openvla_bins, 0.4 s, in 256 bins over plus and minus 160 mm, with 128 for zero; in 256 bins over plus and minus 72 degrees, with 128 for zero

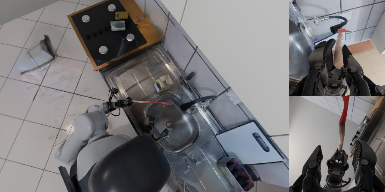R 28 131 1028, -3 -100 -6, 32 -7 94, 58. L -90 32 1066, 95 -28 -15, -19 -12 -97, 10. Camera 1203, 0 -31 -95

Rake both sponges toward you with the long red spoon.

172 183 104 128 128 128 123 104 73 118 161 110 116 0
